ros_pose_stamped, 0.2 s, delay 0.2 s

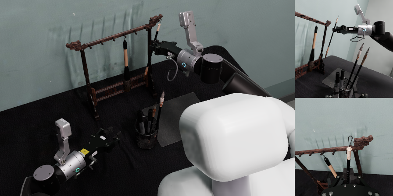R 648 -109 319, 92 33 -22, 27 -93 -25, 6. L 441 119 177, 42 -90 -8, -87 -43 24, 36. Camera -249 264 1179, 60 -23 -76, -36 -93 -1
right_pose: {position: {x: 0.6485, y: -0.1088, z: 0.3189}, orientation: {x: -0.779, y: -0.031, z: -0.597, w: 0.187}}
right_gripper: {position: 0.0059}
left_pose: {position: {x: 0.4407, y: 0.1191, z: 0.1767}, orientation: {x: 0.663, y: -0.317, z: 0.524, w: 0.430}}
left_gripper: {position: 0.0359}

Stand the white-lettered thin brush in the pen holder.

right_pose: {position: {x: 0.6238, y: -0.1054, z: 0.3636}, orientation: {x: -0.757, y: 0.079, z: -0.583, w: 0.284}}
right_gripper: {position: 0.0000}
left_pose: {position: {x: 0.4566, y: 0.1126, z: 0.2263}, orientation: {x: 0.694, y: -0.178, z: 0.509, w: 0.476}}
left_gripper: {position: 0.0364}
